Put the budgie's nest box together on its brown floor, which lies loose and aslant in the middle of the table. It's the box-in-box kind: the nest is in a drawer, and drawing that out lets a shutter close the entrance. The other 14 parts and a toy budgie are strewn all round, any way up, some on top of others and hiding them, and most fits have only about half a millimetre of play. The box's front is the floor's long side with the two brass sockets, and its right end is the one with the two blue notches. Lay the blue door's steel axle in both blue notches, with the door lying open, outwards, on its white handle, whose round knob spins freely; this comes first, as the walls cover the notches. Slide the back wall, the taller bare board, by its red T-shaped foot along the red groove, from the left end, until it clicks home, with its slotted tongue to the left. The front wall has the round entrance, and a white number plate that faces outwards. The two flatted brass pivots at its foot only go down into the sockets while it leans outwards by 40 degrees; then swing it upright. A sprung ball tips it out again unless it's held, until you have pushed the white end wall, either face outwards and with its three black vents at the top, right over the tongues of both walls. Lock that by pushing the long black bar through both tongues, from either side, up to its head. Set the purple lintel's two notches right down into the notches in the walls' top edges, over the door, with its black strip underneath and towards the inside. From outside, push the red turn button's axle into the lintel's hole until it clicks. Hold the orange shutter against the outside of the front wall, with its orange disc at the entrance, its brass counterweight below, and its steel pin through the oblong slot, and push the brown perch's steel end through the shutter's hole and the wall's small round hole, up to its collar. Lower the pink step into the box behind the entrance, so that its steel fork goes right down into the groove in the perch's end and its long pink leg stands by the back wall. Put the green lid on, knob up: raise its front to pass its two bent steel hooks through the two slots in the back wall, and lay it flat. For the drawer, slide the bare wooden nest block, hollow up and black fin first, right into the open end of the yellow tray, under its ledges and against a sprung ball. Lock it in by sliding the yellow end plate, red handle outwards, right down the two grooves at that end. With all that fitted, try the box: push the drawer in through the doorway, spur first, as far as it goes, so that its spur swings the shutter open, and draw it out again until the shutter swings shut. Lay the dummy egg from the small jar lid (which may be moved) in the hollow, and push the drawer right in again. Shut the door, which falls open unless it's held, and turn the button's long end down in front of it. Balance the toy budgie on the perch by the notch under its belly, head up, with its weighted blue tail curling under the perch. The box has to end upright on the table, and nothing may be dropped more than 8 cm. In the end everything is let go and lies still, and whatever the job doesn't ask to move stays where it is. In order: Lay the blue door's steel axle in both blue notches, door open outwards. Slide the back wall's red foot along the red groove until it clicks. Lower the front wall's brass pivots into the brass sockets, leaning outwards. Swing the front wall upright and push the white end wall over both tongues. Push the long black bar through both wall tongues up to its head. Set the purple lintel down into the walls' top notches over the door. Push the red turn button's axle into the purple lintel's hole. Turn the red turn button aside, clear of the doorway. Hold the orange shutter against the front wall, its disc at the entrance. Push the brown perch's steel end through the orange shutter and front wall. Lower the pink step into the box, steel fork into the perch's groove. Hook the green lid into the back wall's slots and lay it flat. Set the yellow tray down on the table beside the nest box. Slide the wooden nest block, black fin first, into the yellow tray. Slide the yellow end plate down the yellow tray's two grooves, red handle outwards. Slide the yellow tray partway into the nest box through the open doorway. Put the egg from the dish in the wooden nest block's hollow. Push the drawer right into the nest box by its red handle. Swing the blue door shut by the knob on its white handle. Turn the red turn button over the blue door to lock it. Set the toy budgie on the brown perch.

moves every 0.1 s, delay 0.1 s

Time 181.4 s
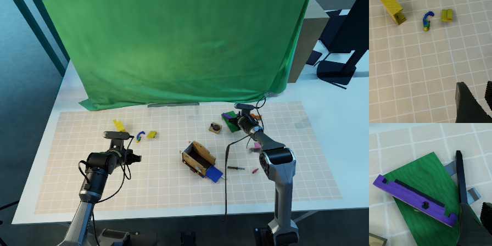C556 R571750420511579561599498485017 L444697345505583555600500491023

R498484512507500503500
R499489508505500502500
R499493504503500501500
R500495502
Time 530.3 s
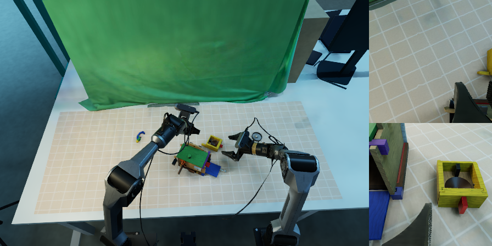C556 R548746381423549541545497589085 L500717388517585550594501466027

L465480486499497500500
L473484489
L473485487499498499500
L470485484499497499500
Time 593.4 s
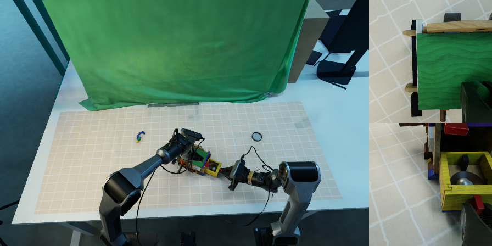C556 R539751349422547541545498589008 L502733359511596525592500460014

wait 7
R497501502499499500496
R493501504499498500496
R486500508
R481500510
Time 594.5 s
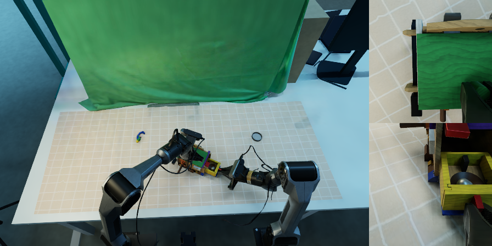C556 R538751350421547539544498590006 L502733359511596525592500460014

R476500512
R474501514
R482501510
R485501509
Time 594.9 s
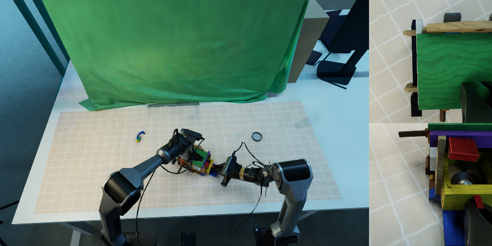C556 R531751353421547538542498591006 L502733359511596525592500460014

R485501508
R488501507
R490501506
R490501505
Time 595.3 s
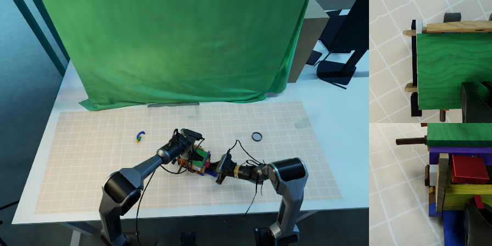C556 R525751356421547538542498591006 L502733359511596525592500460014

R493501504
R493501504
R493501504
R493501504
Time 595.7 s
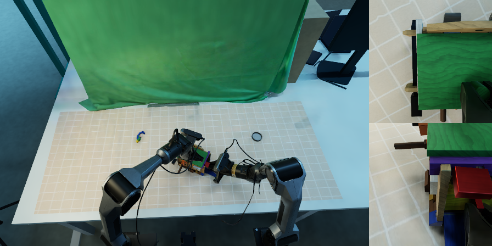C556 R523751357421548538543498590006 L502733359511596525592500460014

R493501505
R493501505
R492501505
R495501503
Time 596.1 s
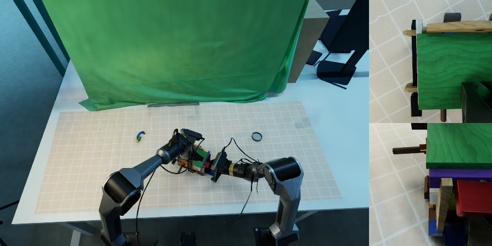C556 R520751358421548538543498590006 L502733359511596525592500460014

R497501502
R497501502
R497501502
R497501502
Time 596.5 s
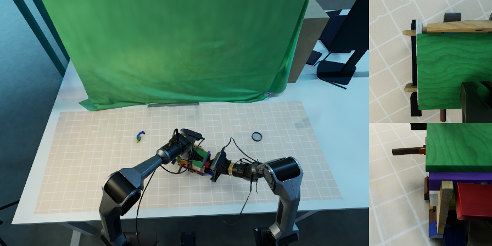C556 R520751358421548538543498590006 L502733359511596525592500460014

R498501502
R498501501
R498501502
R498501501
R498501501
R498501501
R498501501
R498501501
R498501501
R498501501
R498501501500500500519
R498501501500500500519
R499501501500500500513
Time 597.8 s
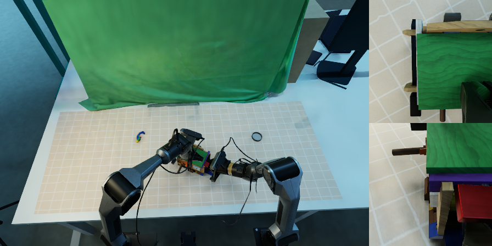C556 R519751358421548539543499590016 L502733360511596525592500460014

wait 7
L500500501
L500500502
L501500502
L501500502
L500500502
L500500502
L501500502
hold
hold
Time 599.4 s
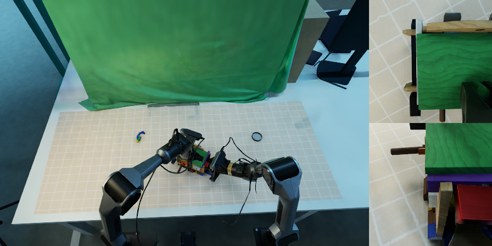C556 R519751359421548539543499590023 L502733360511596525592500460014

hold
hold
L500500501500501499514
L500500501500500499511
L500500501500500499508
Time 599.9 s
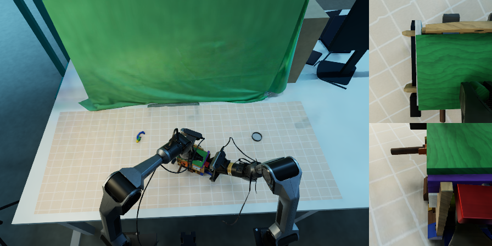C556 R519751359421548539543499590023 L503733360512596525591500459020

hold
L497501501
L497501501
L498501500
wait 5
R508498496 L498491498
R517496492 L498481496
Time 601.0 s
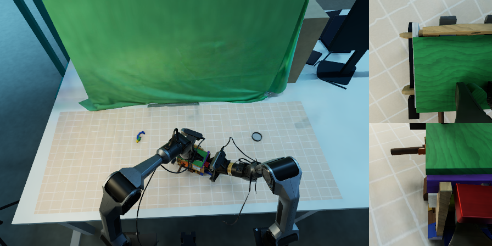C556 R519751359421548539543499590023 L503733360512596525591499459024

R525492487 L500473494501500499500
R529488484 L502467493
R529485491502502497500 L517474489502504493500
R529484497503504496500 L532482484503508489500
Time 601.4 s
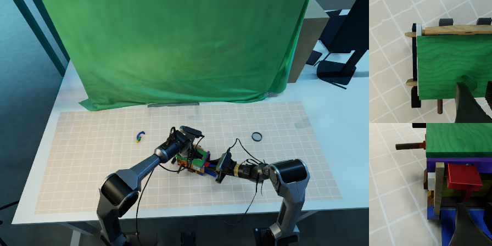C556 R525749356421547539543498590023 L502727359513596526591499460024

R521490500502504496500 L528490486502508490500
R523495507503506493500 L532495486503509489500
R526498513505508490500 L536497484503509488500
R527498515505509489500 L537497484503509487500
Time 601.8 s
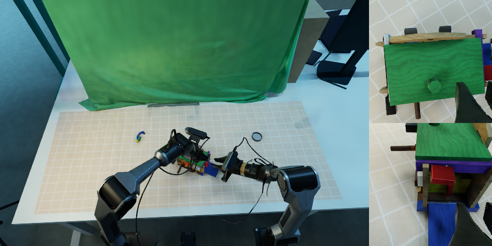C556 R532743357424547544546491589023 L512723355526593527588489453024

R529498519506510487500 L540496482503509486500
R532497522507512486500 L542496481504508485500
R531497522507512486500 L539496482504507485500
R533496523506513485500 L540495481505507484500
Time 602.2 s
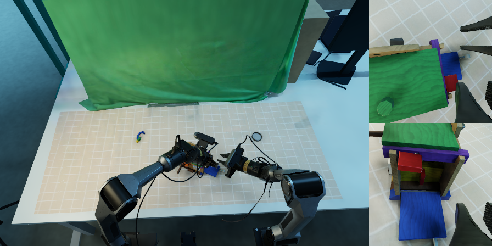C556 R539742362432552552550481584023 L522724351540588528582480447024

R536495524506514485500 L541495480505506483500
R533496520505512486500 L537494482505505485500
R537495519504513484500 L537494482507503483500
R542495519503515482500 L538495481508502481500
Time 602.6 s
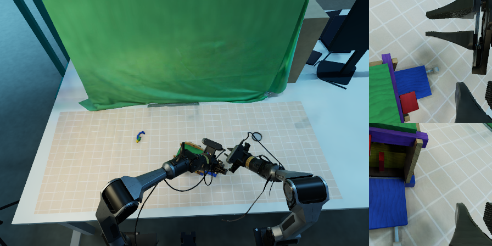C556 R548741370449556565556465575023 L536723345557577530574468441024

R547495517500517480500 L535497482509499481500
R549496512497518480500 L530497485510496482500
R546499502491517481500 L520500490512492486500
R542502493487516482500 L512503493513490488500
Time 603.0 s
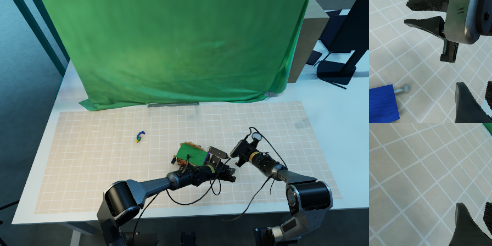C556 R560740376470562572559452565023 L546723341569562537568460439024

R530505481482512486500 L501506497514488492500
R520507473478508489500 L493507500515486494500
R504508465475502496500 L483508503516484498500
R489509460473497502500 L477509504517483501500
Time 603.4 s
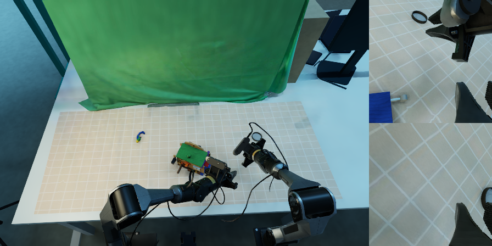C556 R571740373492575565558450564023 L547724339569548554572461442024

R474507459475493508500 L471508504517483504500
R467505460478490510500 L467508504516484506500
R474502471485492508500 L476505502512489505500
R471500474487490510500 L475504501511490506500
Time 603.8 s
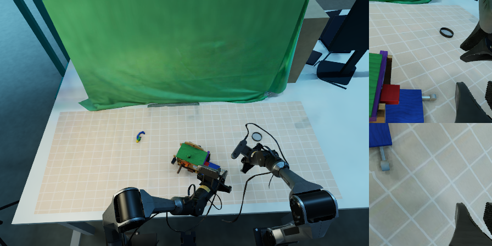C556 R566743361486590541555473579023 L537727341554537575584474453024

R469499476488490511500 L474504500511490507500
R471499478490491510500 L477504500510491507500
R472501480491492509500 L479503500509493507500
R475503483493493508500 L482502499508494506500
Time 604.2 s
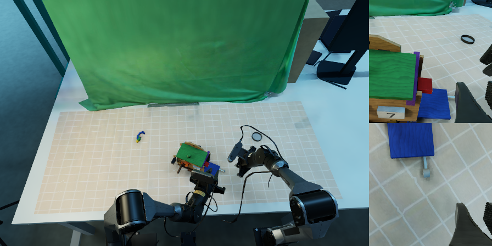C556 R558743355474592530550486586023 L528728341543532585590484461024

R477504485493493508500 L484501498508495506500
R481505487494494507500 L487501497507496505500
R487504489494496505500 L493502497504498504500
R490505490495497503500 L495502497503499504500
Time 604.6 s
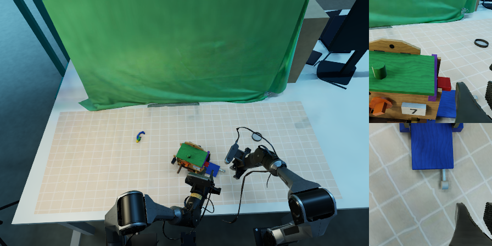C556 R552743353467591526546492589023 L523727341536528589593490465024

R491507491495498502500 L495502498503499504500
R491509491496498502500 L495502497503499504500
R491510492496498502500 L494502497503499504500
R492510492497498502500 L495502497503499504500
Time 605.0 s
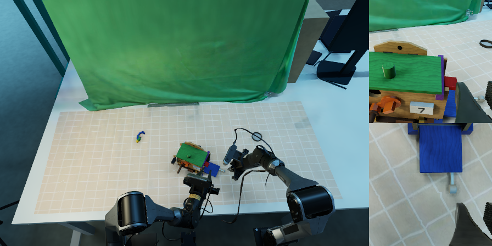C556 R550745351464591522544495590023 L521727341533526591594494468024

R494510492497499502500 L495502497503499504500
R496507493497499502500 L498502497502500503500
R497505493497499501500 L500502497
R498503493497499501500 L501502497
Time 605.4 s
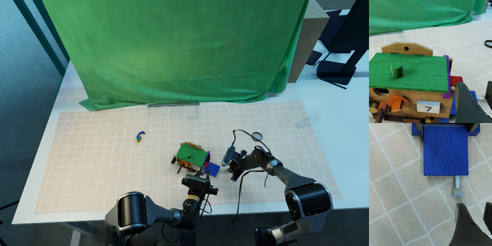C556 R548747351463590521543496590023 L519727341530525592595496470024

R498503494497500501500 L501502497
R498503494497500501500 L501502497
R498503494 L502502497
R498502494 L502502498
R499502495 L501502499
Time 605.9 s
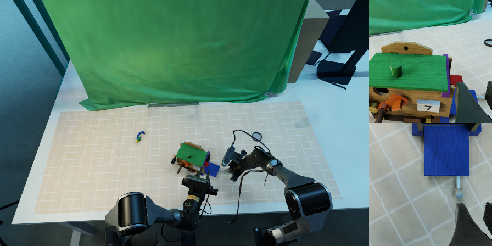C556 R548747351463590521543496590023 L519727341531525592595497469024

R499501496
R499501497
R499500498
hold
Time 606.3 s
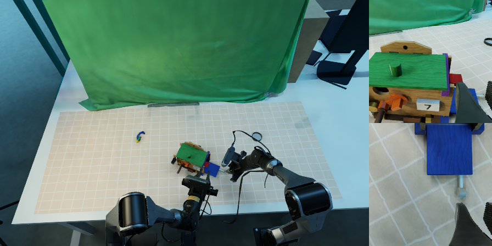C556 R548747350463591520543498590023 L519728340531525592595498469024

hold
hold
hold
R498508501500500499505
R495514502500501499505
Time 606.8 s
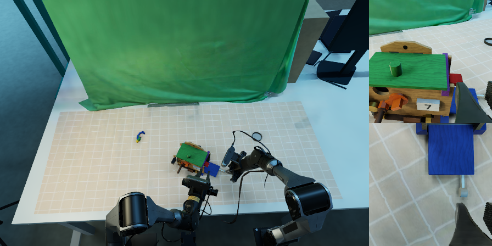C556 R548747349462591519542498591024 L519728340531525592595498469024

R496514503
R497512505
R497511506
R497510506
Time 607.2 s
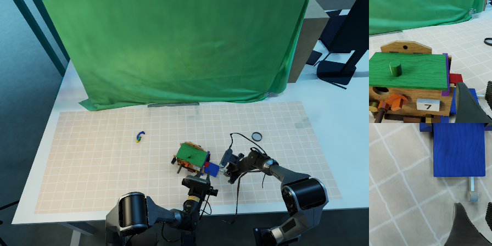C556 R546752349463591517543500590028 L519728340531525592595498469024

R498509506
R498508506
R498508506
R498508505
